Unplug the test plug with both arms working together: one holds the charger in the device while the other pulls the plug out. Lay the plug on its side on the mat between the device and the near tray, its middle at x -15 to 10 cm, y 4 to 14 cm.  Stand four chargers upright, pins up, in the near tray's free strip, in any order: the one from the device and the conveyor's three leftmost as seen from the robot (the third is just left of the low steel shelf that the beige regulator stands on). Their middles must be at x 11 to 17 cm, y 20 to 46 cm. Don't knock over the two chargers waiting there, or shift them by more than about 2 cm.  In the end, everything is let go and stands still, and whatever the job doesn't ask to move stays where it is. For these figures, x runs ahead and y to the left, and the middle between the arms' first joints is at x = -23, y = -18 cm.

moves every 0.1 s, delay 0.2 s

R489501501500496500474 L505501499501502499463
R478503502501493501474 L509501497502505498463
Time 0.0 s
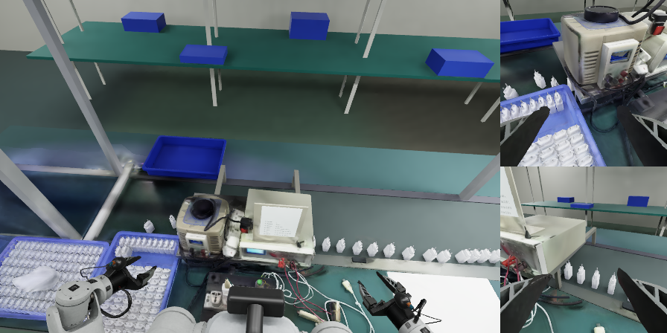C546 R604724338468527591594500533082e569736232 L409726350540558571588496453083e413726242

R456505505502486501485e502488486 L521502494504511496477e501492490
R440508506502480502500e506484482 L529504491505515494495e500489488
R432512506500477502500 L534509488504518493500
R431510506501477502500 L537508487505519492500
R430508506502477502500e518490497 L538506488506519492500e496493496
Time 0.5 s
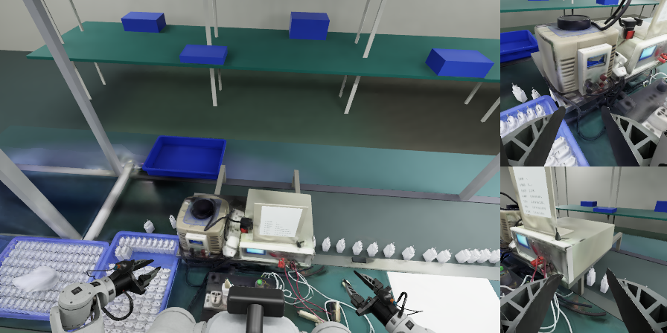C546 R585726339448524582585500553057e570733228 L419726347556550566578495437047e414724239

R431507506502477502500e526488499 L538505489507520491500e491489496
R431511501500478501500 L538508487505520492500
R433510500501479501500 L538507487505520492500
R434508499501480501500e527498516 L538504489506519492500e485492508
R436508498501481500500e530498520 L538504490505519492500e480488510
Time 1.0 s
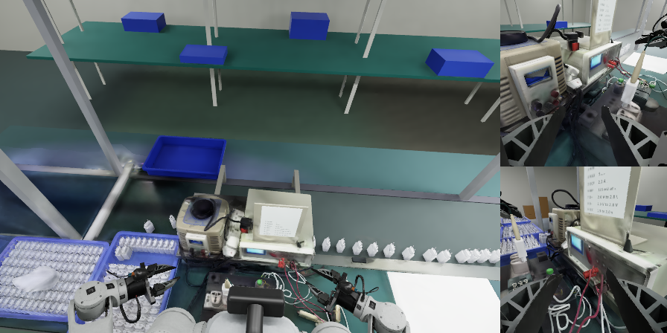C546 R550731341420521556557501582057e579730230 L439729342583533545550495413047e411723240

R437510493500481499500 L537508487503518493500
R438509492500482499500 L537506487503518493500
R440509490500484498500 L535503489502516493500e479491520
R442508489500485498500 L534502491502515493500e475486523
R446507488499486498500 L528505490499513495500
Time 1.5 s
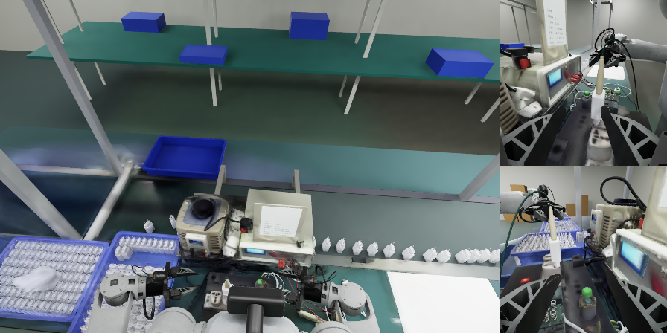C546 R519736338407522528529500596057e589732241 L458731336597518519519500402047e405721246

R450507489500487498500 L523504493499511495500
R465505493500491498500 L516501496501507497500e484488518
R479503496500495499500 L510500498501504498500e483482514
R491501499 L504503497
R497500500 L501502498
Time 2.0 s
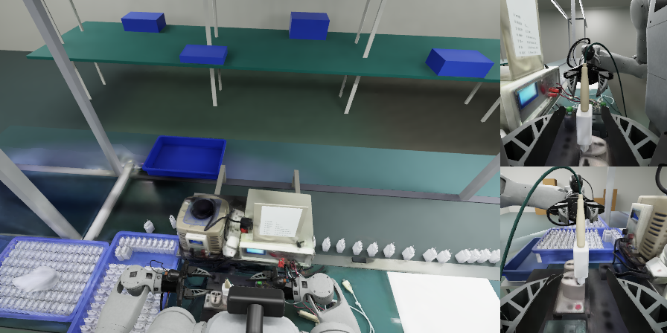C546 R496740332404526509509500600057e591737254 L470732334600509501501501400047e396717255

hold
hold
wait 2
R489501501 L509499500
R478501502 L518499500
R472501501500499501490 L524498499500501500490e493493509
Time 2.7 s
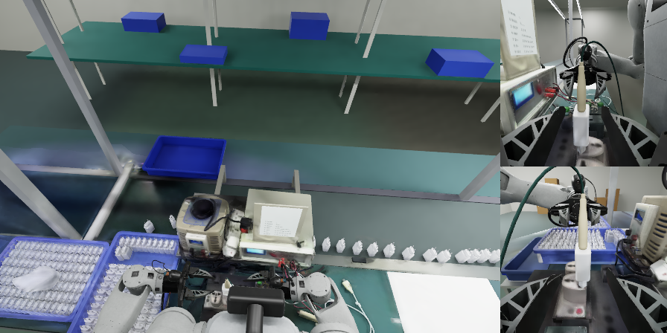C546 R494741332404526508508500600057e590738256 L471732333600508500500500400047e394714256

R470502502500499501490 L526498499500501500490e492492512
R474503502500499500494 L522500496500502501494
R479503501 L517501497
R489502500500500500460 L509501499500500500463
R497501499500500501460 L503500500500500500463
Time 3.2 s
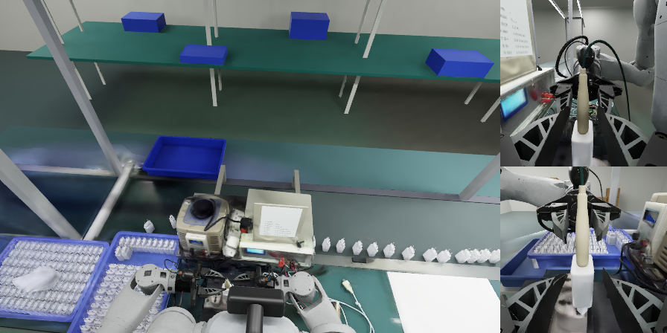C546 R481742333404526507508500600047e584743261 L482732333600509500500500400037e392713259

R500500500500500500468 L500500500500500500478
R500500499499500500477 L500500500500500500487
R500500499500500500477 L500500500500500500487
R500500499500500500477 L500500500500500500487
hold
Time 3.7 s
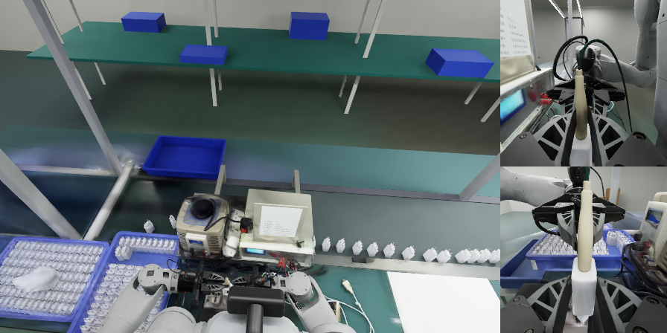C546 R479743333404526508508500600024e583744262 L484732333600509500500500400014e392713260

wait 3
L500498500
L500495500
L500490500
L500486500
L501482500
L500485500
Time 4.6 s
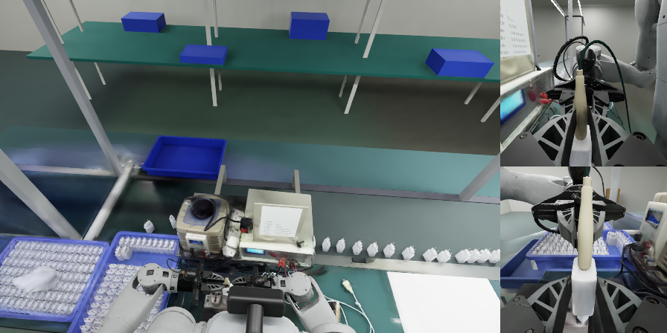C546 R479743333404526508508500600024e583744262 L483730333600510500500500400014e392713260

L500491500
L500497500
hold
hold
L493501501502503503490
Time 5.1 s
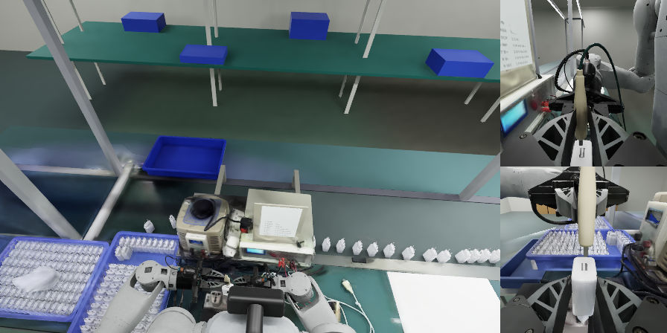C546 R479743333404526508508500600024e583744262 L484725333600509500500500400014e391711260

L485502503505505506490
L470504508511510513490
L459506510515514518490
L457508514518515521490e482466532
L459510513518515521490e485464529
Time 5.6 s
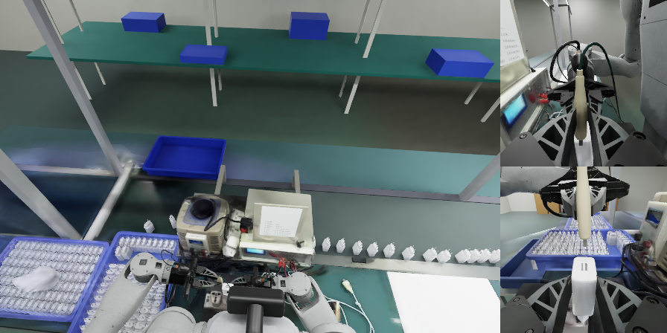C546 R479743333404526508508500600024e583744262 L475726334597522490487509401014e388708265

R500497500 L463516509516515521490
R500495500 L466520509516515521490
R500490500 L471522508517516521490
R500485500 L474523507517516520490e496478514
R499480500 L477527505516516520490e497480510
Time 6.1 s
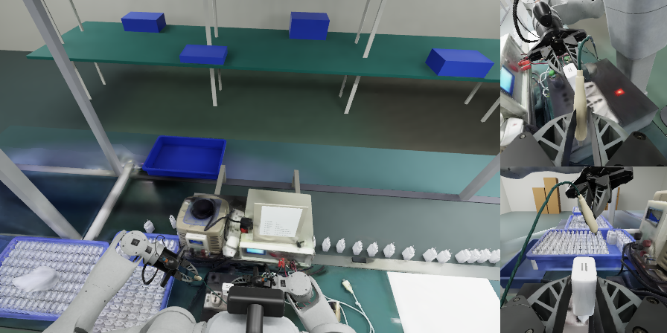C546 R480743333404527508508501600024e583744262 L455735338576561478454526415014e382695277

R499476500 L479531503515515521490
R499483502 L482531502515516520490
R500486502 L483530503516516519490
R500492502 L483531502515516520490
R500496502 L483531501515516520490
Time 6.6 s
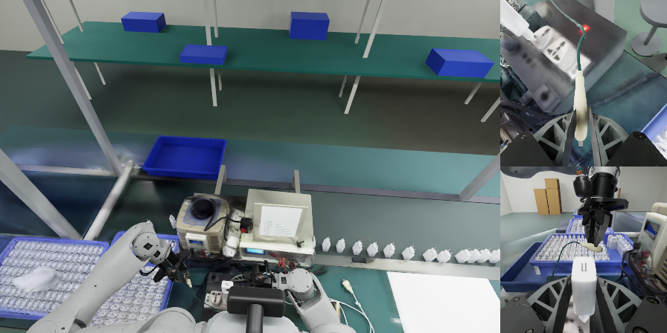C546 R479735333404526507507501600024e583744264 L443750341540590484423523440014e381689281

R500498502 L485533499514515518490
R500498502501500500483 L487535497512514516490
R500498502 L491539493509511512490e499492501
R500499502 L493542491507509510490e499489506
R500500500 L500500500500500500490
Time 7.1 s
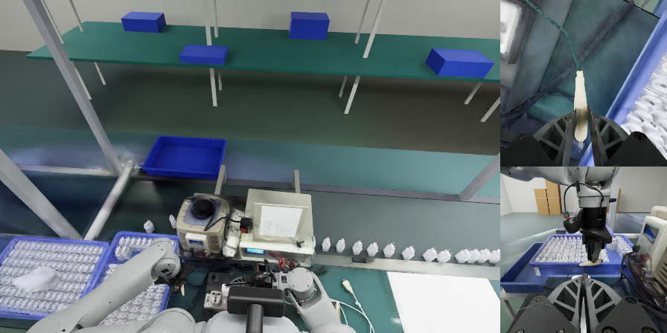C546 R479734333404526507507500600000e583745265 L434766343505600505406506467014e381688281

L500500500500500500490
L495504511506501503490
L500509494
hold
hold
